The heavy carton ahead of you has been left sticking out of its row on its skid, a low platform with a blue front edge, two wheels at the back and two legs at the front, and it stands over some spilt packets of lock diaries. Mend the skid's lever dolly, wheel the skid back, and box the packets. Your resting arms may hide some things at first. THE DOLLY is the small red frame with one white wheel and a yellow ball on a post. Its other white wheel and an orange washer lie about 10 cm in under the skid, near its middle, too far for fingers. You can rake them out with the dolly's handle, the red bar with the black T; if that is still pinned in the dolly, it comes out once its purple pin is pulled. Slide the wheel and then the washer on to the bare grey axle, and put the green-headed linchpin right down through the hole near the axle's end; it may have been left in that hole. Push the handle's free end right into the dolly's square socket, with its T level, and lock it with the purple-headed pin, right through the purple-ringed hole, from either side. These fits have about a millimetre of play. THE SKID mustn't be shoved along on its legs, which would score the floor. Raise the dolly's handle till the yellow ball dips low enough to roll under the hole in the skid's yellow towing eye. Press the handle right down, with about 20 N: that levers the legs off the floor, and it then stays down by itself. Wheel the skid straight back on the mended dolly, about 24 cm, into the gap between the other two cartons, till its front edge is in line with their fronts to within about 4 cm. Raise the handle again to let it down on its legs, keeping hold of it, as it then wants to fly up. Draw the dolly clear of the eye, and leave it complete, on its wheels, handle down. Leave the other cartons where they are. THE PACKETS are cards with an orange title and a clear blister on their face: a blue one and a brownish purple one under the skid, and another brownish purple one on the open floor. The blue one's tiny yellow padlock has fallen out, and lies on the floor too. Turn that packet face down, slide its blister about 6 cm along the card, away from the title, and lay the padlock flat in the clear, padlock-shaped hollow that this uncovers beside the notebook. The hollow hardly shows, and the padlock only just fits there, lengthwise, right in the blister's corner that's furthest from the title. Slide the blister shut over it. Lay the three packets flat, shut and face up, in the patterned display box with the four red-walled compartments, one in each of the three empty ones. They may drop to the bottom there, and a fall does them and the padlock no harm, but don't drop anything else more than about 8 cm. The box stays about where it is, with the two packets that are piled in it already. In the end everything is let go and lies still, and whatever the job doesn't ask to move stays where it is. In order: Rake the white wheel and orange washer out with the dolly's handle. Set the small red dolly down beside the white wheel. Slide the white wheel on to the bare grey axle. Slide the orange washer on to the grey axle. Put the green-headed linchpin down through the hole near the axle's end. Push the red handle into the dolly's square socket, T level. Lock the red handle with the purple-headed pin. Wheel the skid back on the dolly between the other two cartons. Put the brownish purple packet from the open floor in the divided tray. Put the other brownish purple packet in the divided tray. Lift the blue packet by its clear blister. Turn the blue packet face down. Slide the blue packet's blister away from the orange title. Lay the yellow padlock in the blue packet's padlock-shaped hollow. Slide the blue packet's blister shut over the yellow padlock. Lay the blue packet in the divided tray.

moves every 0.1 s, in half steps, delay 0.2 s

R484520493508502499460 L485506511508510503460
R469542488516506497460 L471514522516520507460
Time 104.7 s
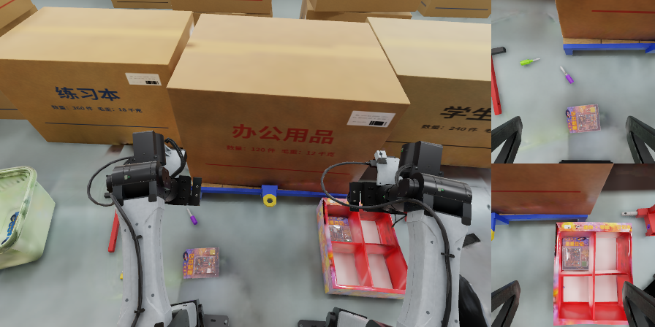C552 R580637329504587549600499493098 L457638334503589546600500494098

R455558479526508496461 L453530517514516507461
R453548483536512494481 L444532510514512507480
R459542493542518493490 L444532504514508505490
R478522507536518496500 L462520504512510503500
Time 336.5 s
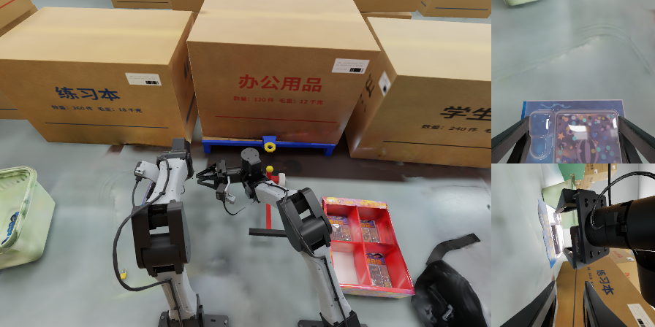C552 R459670364401501484497401511027 L421677359429570507511500599080

R485542481510488501500
R483546485508488501500
R485552483504490500500
R485552485502490500500
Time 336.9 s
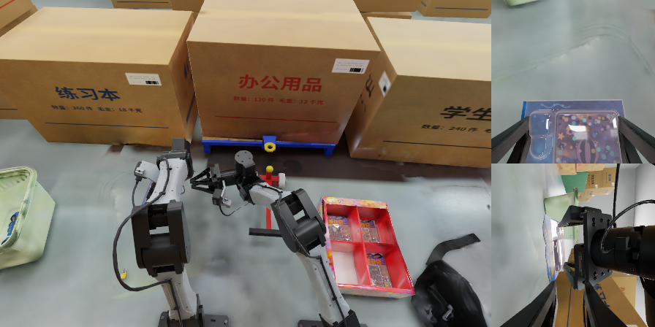C552 R455671360403500477499400503027 L421677359429570507511500599080

R487546487502492500500
R489542489504492500500
R489542489504492500500
R491542489502492500500
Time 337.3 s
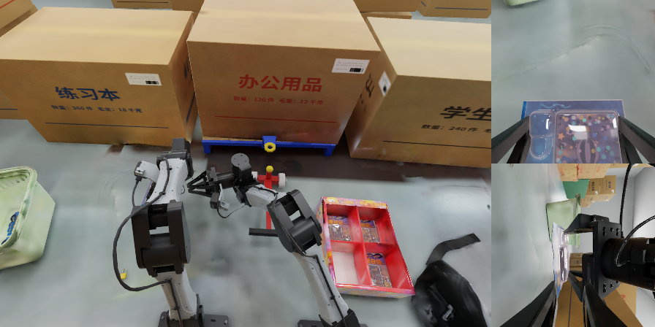C552 R452674358404500473500400501027 L421677359429570507511500599080

R494542492
R498542496
R500540498
R502536498
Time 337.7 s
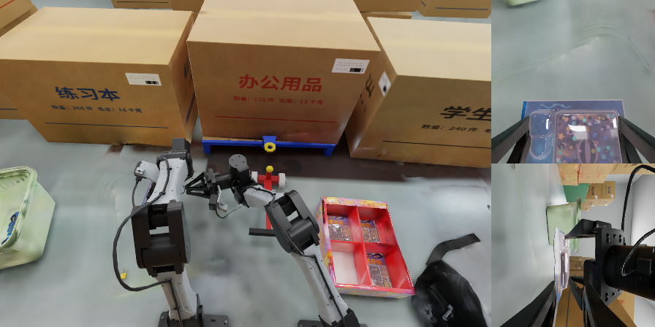C552 R451674357404500470500400499027 L421677359429570507511500599080

R502536498
R502534500
R502524500
R502510500
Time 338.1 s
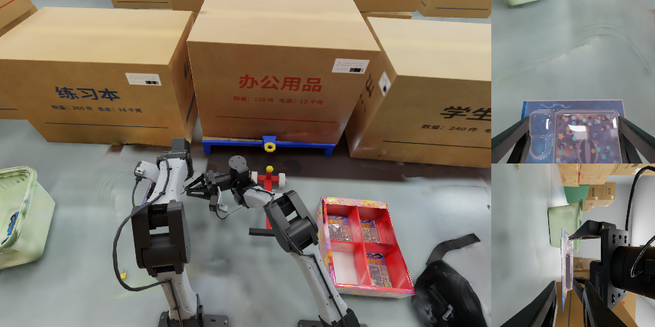C552 R451678357405500470500400500027 L421677359429570507511500599080

hold
hold
hold
R490500499500504498500
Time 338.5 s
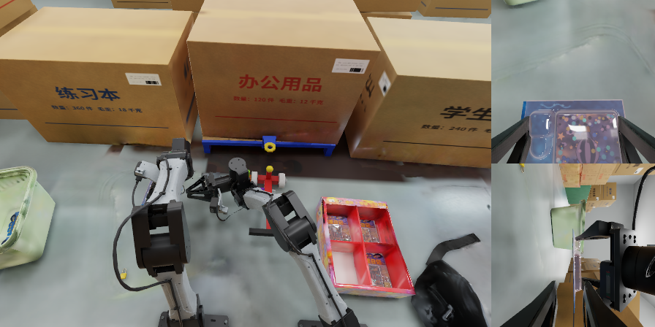C552 R451679356405500469500400501027 L421677359429570508511500599080

R478500497500506498500
R465500492498506498500
R457498487
R457496489
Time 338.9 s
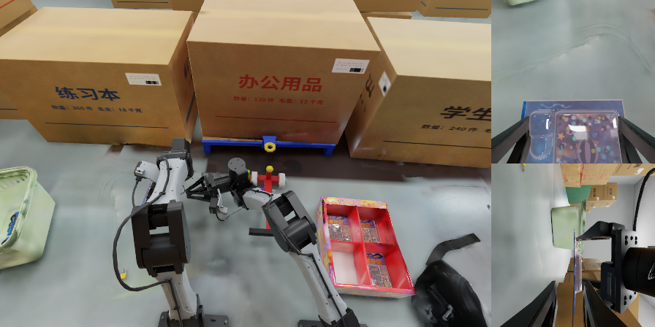C552 R450680356405501469500400500027 L421677359429570508511500599080

R470498496
R476500504
R480504505496504498500
R480504505
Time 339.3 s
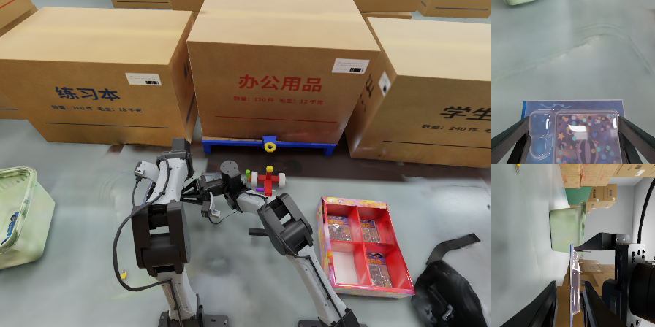C552 R444679353405500469500400499027 L421677359429570508511500599080

R476506500
R476508498496502496500
R476508498496502496500
R484508501496502496500
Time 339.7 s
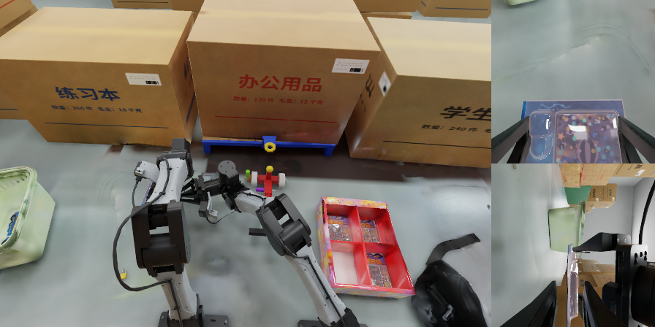C552 R442678352405500469501400498027 L421677359429570508511500599080

R490508505496504496500
R492508506496504496500
R494508506496504498500
R494506506
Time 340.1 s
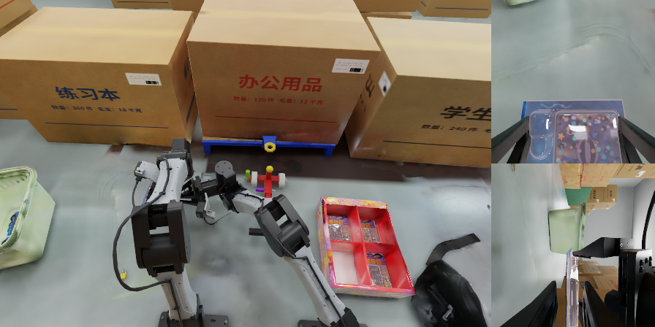C552 R441679352405501468500400498027 L421677359429570508511500599080

R494506506
R494504504
R496500502
hold
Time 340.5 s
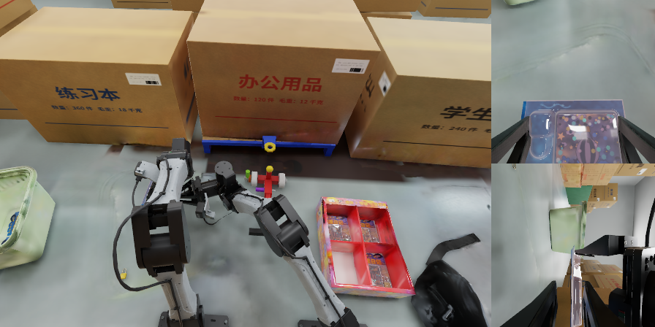C552 R440680352405501470500400499027 L421677359429570508511500599080

R498498500498500498473
R500500500498500500473
R500500500498500500491
hold
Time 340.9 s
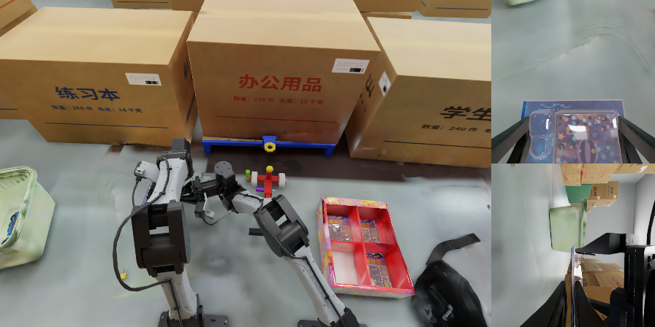C552 R440679353405501470499400499002 L421677359429570508511500599080

hold
hold
L500500500500500500519
L500500500500500500518
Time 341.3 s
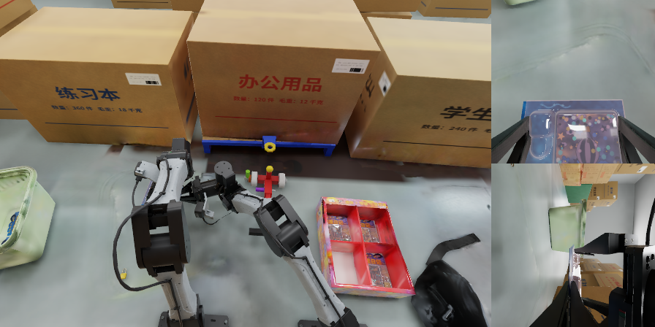C552 R440679353405501470500400499002 L421677360429570508511500599080

L500500500500500500517
hold
hold
hold
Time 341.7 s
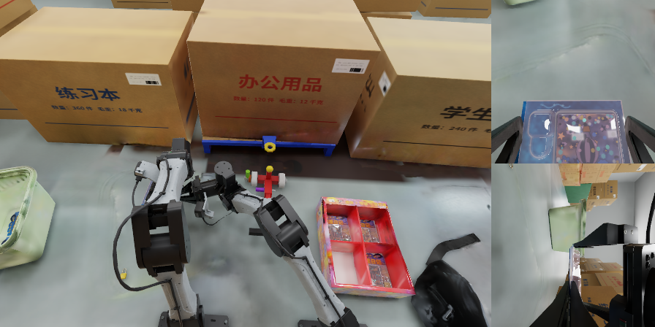C552 R440679353405500470499400502002 L421677360429570508511500599097

L511492483496496498500
L524484468492492499500
L538466468492490499500
L546452475496494500500
L541452479496494500500
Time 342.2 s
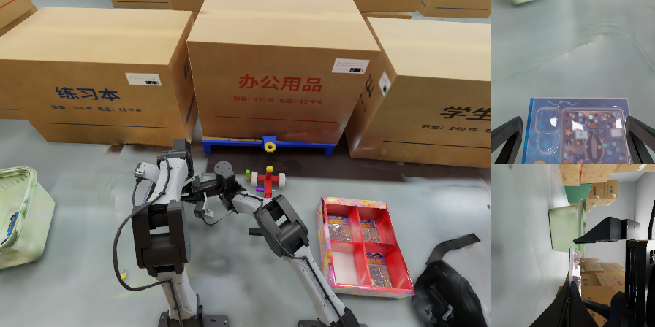C552 R440679353405500470499400502002 L422677358430571505509502600097

L531462482496496502500
L521466489498498502500
L518474495
L516476499500502502500
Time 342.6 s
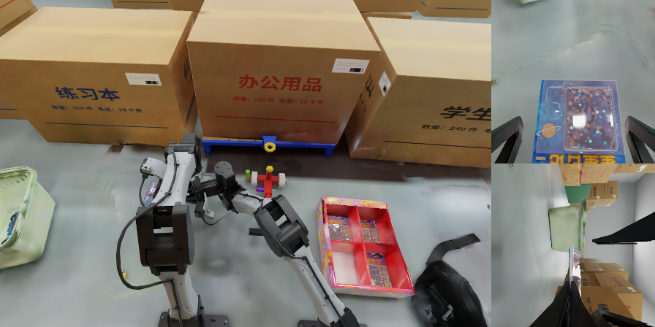C552 R440679353405500470499400500002 L429670357430572505508501600097

L512480499
L512484499500502502500
L512482501
L512482503500502504500
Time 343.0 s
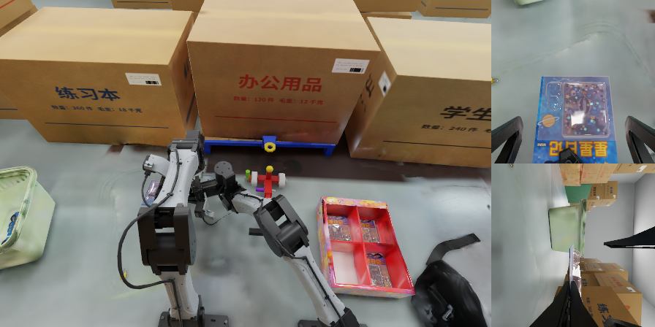C552 R440679353405500470499400500002 L432667358431572507509500600097

L510484501
L506490498
L502494496
L500494496
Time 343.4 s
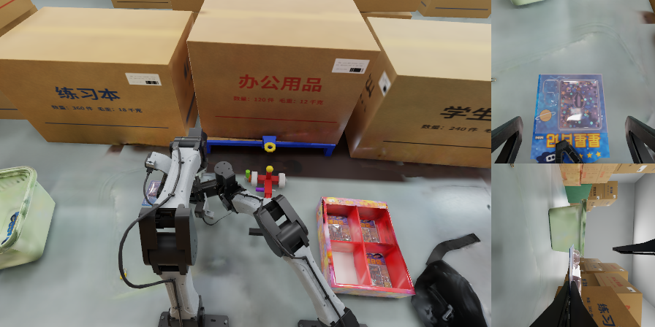C552 R440679352405500470499400500002 L433665359431572509511499599097

L500494496
L500494496
L498494496
L498496496
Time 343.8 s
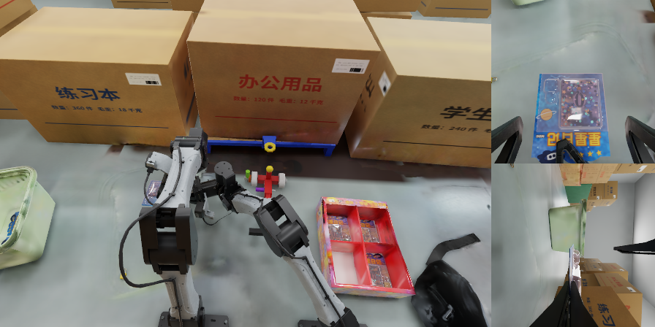C552 R440679352405500470499400500002 L434665359430571508511499599097

hold
hold
hold
hold
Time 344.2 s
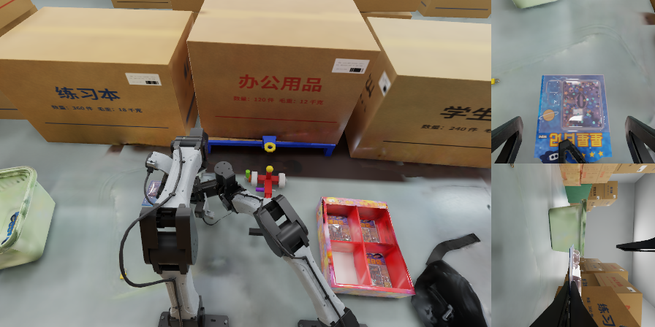C552 R440679352405500470499400500002 L433665358429570507510500599097

hold
L506502502518498497460
L510502501534496494460
L518504475548496491460
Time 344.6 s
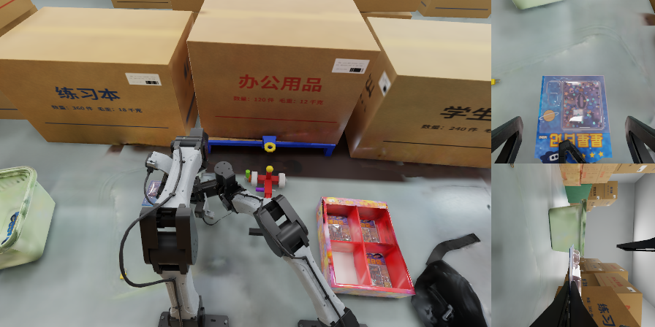C552 R440679352405500470499400500002 L433665358429570507510500599088

L525494452557496490466
L530486442567496488475
L533486448571496485492
R500500500463500488499 L531494454569494486500
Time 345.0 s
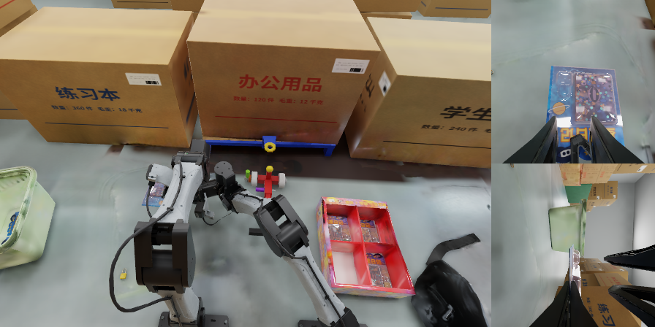C552 R440679352405500470499400500002 L436668351430569517509485598028

R500500500426500477499 L529500458567494484500
R500500500396500467499 L530502464567494486500
R500500500377498462499 L528502468567494486500
R500500500367498458499 L529498478567494488500
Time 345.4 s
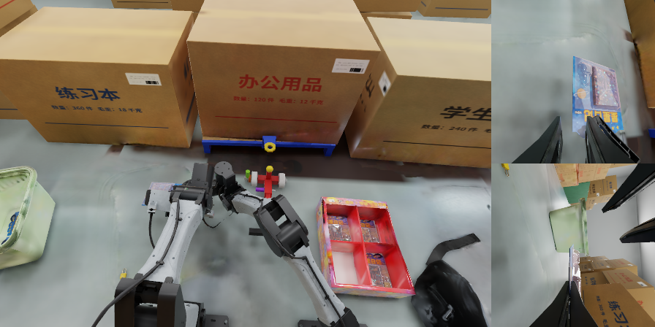C552 R440679353405500470492403524002 L441668339433564537505454589024

R500498500363498457499 L527496486565494488500
R500498500361498457499 L528496496563494488500
R500498500361498457499 L528498500563496488500
R500498500361498457499 L529498510563496488500
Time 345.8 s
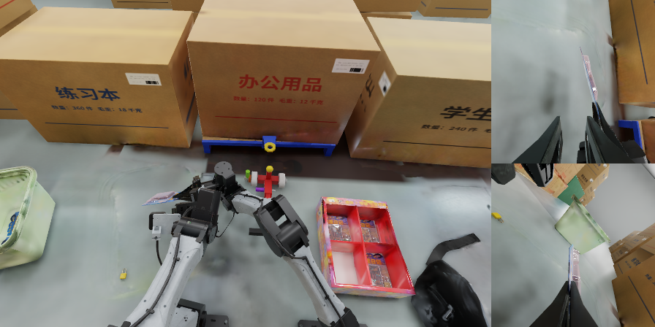C552 R440679353405500470478431569002 L445669334435556552503433575024

R500498500361498457499 L529496516565494488500
R500498500361498457499 L530490524567494486500
R500498500367498460499 L528486524565494486500
R500498500398498468499 L519482519555494486500
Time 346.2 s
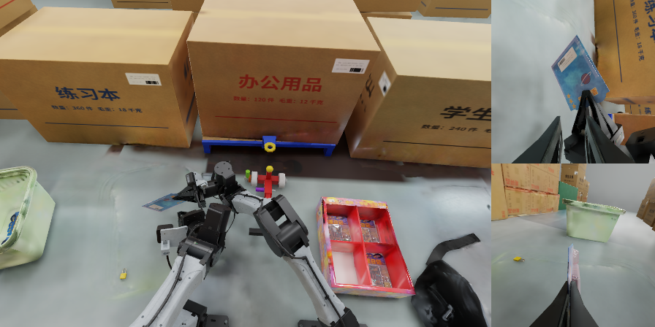C552 R440679353404500470470501596002 L451672334437541566500415553024

R500498500416498473499 L515482517547496487500
R500496500428498479499 L513488513537496490500
R500496500433498480499 L515498509532498492500
R500494500437498482499 L514502507530500492500
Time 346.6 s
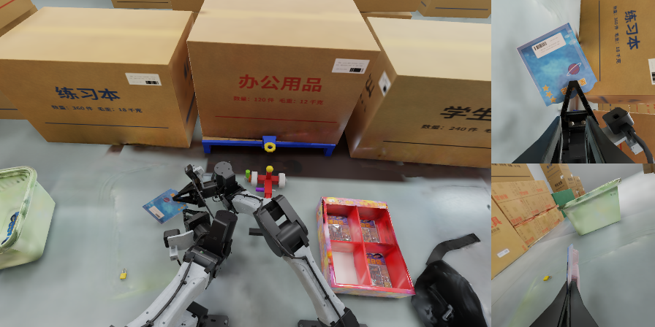C552 R439680354404500471474548584002 L454672336437529572496406535024

R500494500451498485499 L510500505526500492500
R500492500431498480499 L504500504516500493500
R500492500408498474499 L502502502508502495500
R500492500424498477499 L502502500506504496500
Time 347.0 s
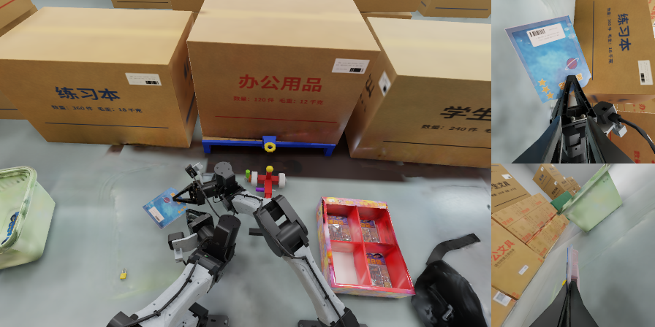C552 R439680354404500471479570568002 L456673336437524574495404527024

R500492500453498487499 L502504500504504498500
R500492500478498493499 L502504498
R500492500490498497499 L502504498
R500492500 L502504498
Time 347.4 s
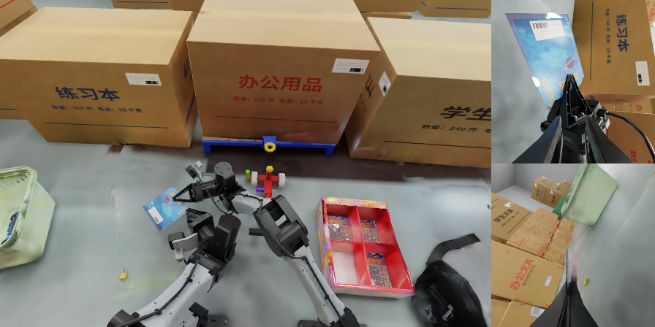C552 R439681354404500471488591540002 L456673337437523574495403526024

R500492500 L502504498
R500490500
R500490500
R500490500 L502496502
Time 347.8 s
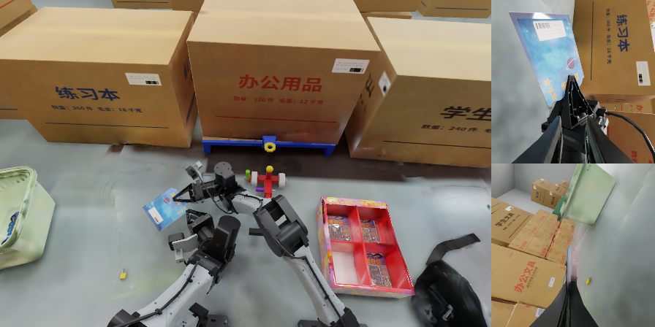C552 R439681354404500471489592537002 L456674336437523574495403526024

R500488500
R500488500
R500490500 L502504502
R500492500
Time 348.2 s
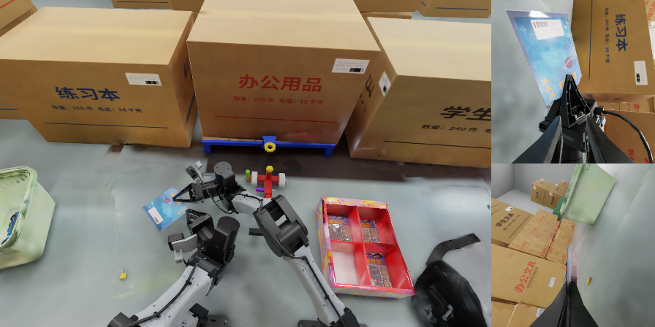C552 R439681354404500471489592537002 L456673336438522575495403524024

R500494500
R500494500
R500496500
R500496500
R500496500
R500496500
R500496500
R500496500
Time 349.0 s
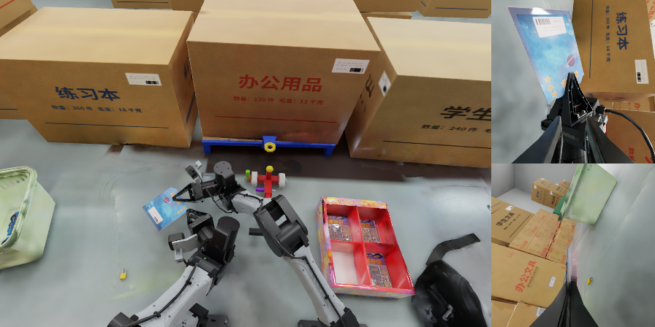C552 R439680354404500471489592537002 L456673337439523576495403525024

R500496500
R500496500
R500496500463502490499
R500496500426500479499
R500496500396500469499
R500496500379500464499
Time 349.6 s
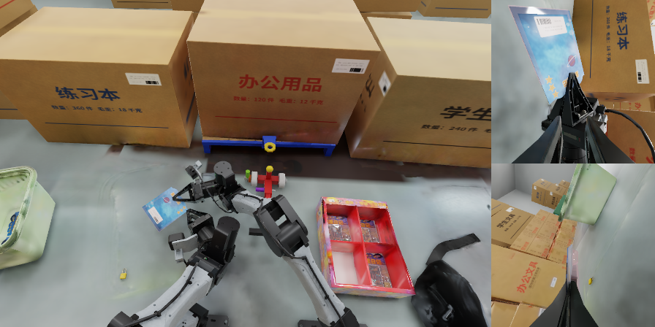C552 R439680354404500471492596527002 L456673337439523576495403525024

R500496500408502472499
R500496500441502484499
R500496500469502492499 L501492520506504498500
R500496500482500495499 L505486540512510495500
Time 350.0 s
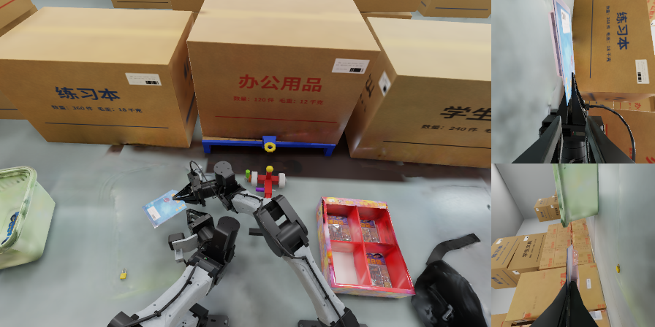C552 R439681354404500471505599485002 L456673337439523576495403525024

R500498500490500499499 L491492553510512497500
R500498500494500498499 L479498555508510499500
L463512546502502502500
L454522539496496502500
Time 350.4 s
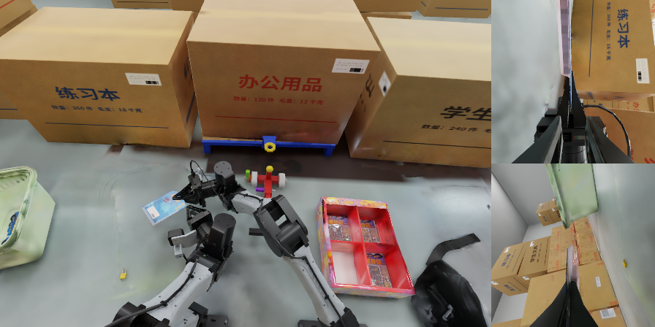C552 R439681354404500471508596474002 L454675342440522576493403523024

L470514526498498502483
L489500519502502500483
R502496498 L503496510500506502492
R502496498 L502506506494506502500
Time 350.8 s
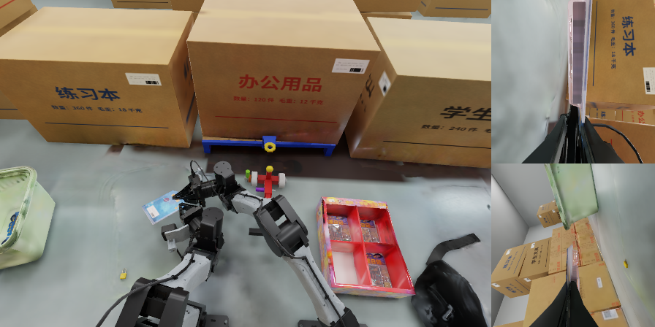C552 R439681354404501472508596473002 L447677346436522574492403522006

R502496498 L502506506494504502500
R502496498 L502506506494504502500
R502496498 L502506504494504502500
R500496498 L502504502
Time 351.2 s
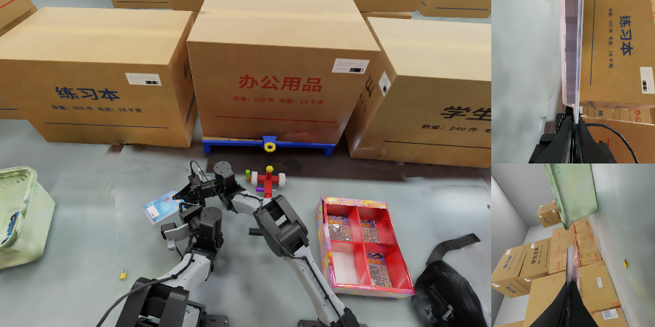C552 R439681354404501472508596474002 L448677346437522575493403522006

R500498498 L502504502
R500496498 L502504502
L500506498494504500500
L498506496494506502500
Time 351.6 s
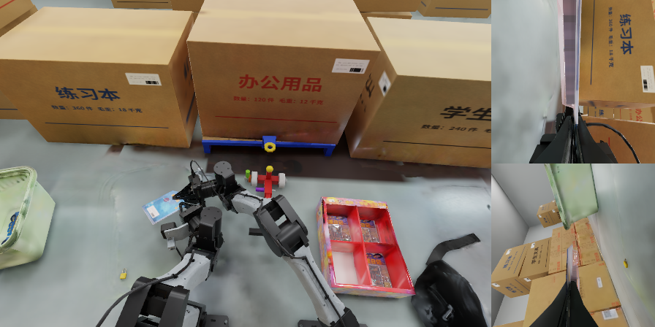C552 R439681354404501472508596474002 L448677347437522575494403523006

L487506487494506502500
L479504477494504502500
L472504470
L466504466
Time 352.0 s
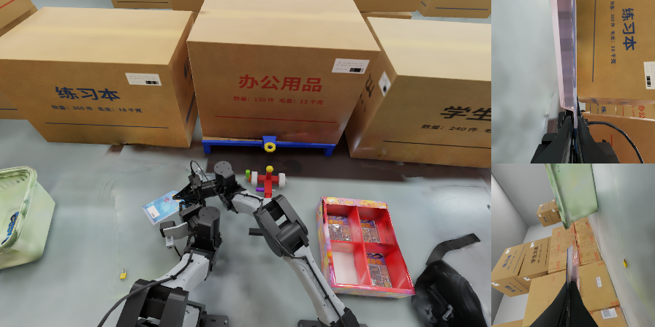C552 R439681354404500470508596475002 L447677347441524577495403526006

R500498504 L466504466
R503500510 L466502464
R505500512 L462502462498496502500
R507500514 L455502459496494504500
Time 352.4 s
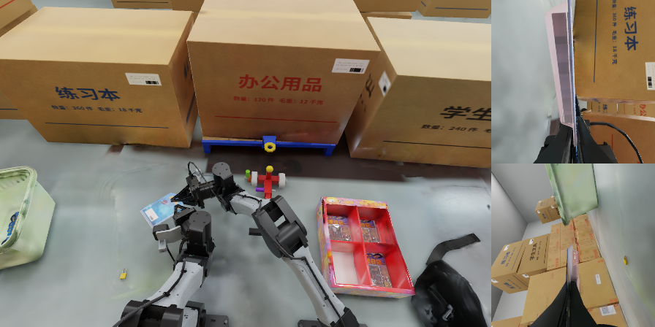C552 R438680351405500468509596475002 L444677344444525579495404526006

R509500513 L449498455500486504500
R509500513 L443494452504480504500
R509500511 L453496461504480504514
R507500510 L466496470502482504514
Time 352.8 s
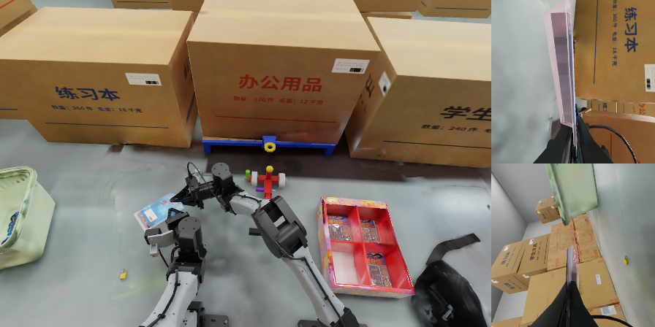C552 R438680352405500469508596475002 L439676340444525579494404526006

R504500506 L479496479502486504508
R494500492 L485488487506490504500
R487500483 L485490487506490504500
R487500483 L485490487506490502500
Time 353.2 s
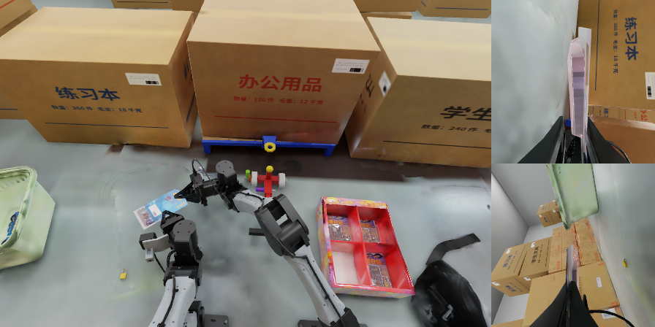C552 R441680355404500472508596475002 L436677338442526577494404527019

R489500487 L490498475500486502500
R491500491 L496508462494484500500
R495500492 L514502461498490500500
L524498466
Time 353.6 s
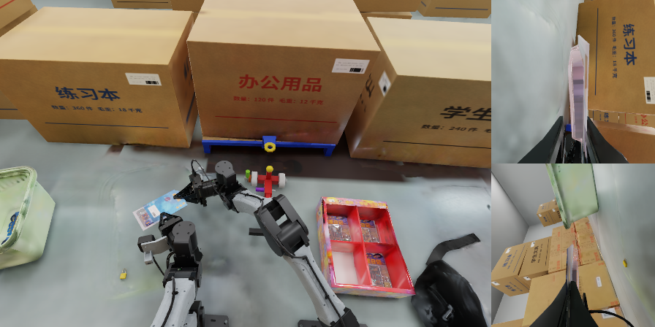C552 R440681354404500471508596475002 L434677335437525573494404528019

L526496472502498498500
L523496481
L519496485502500496500
L517494489
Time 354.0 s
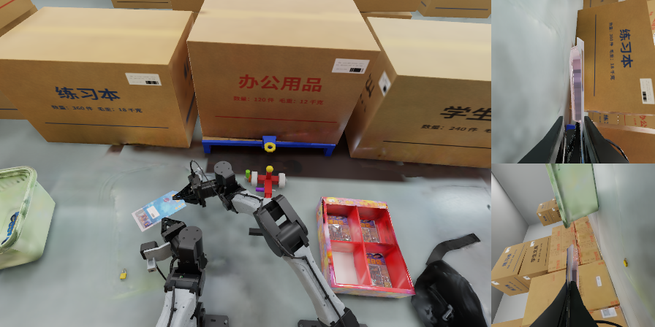C552 R439680354404500471508596475002 L438675330436524573495404527019

L516486493508502495500
L518482495508502495500
L518482497510502495500
L516482499508502495500
